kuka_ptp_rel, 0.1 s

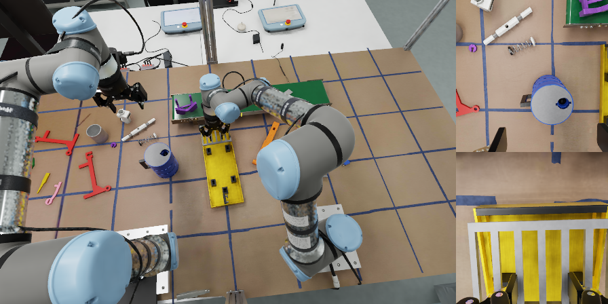R joints 113 -61 92 -112 -85 21, 487 6 63, -19 -2 -98, 6 -100 0, 51. L joints -88 -84 -89 -96 93 1, 453 280 388, 1 2 -100, 4 -100 -2, 87. Camera -36 -11 1019, 42 -3 -91, -11 -99 -2

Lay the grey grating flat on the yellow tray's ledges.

R: PTP_REL {A1 0.00, A2 0.06, A3 0.06, A4 -0.13, A5 0.00, A6 0.00}
R: GRIP(10.2)
